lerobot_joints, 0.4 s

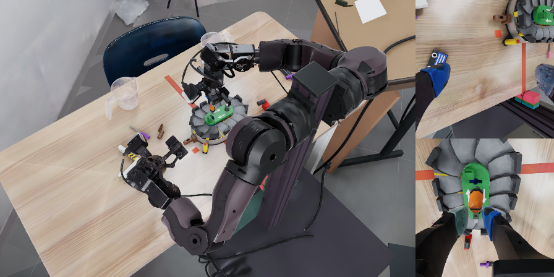R joints 65 4 -75 58 56 34 -77, 329 9 139, 0 0 -100, 100 -5 0, 15. L joints 14 -50 -14 96 -83 -13 63, 238 242 155, 41 -51 -75, -8 -84 53, 92. Camera -261 462 1105, 43 -31 -85, -59 -81 0
{"right_j1.pos": 65.0, "right_j2.pos": 4.1, "right_j3.pos": -74.6, "right_j4.pos": 57.8, "right_j5.pos": 55.7, "right_j6.pos": 34.4, "right_j7.pos": -76.5, "right_grip.pos": 16, "left_j1.pos": 14.0, "left_j2.pos": -49.9, "left_j3.pos": -14.5, "left_j4.pos": 96.5, "left_j5.pos": -82.6, "left_j6.pos": -13.5, "left_j7.pos": 63.4, "left_grip.pos": 100}

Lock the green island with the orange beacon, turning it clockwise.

{"right_j1.pos": 64.7, "right_j2.pos": 3.8, "right_j3.pos": -74.8, "right_j4.pos": 57.7, "right_j5.pos": 55.6, "right_j6.pos": 34.5, "right_j7.pos": -76.4, "right_grip.pos": 0, "left_j1.pos": 12.5, "left_j2.pos": -47.5, "left_j3.pos": -16.0, "left_j4.pos": 96.1, "left_j5.pos": -81.2, "left_j6.pos": -13.4, "left_j7.pos": 66.4, "left_grip.pos": 100}
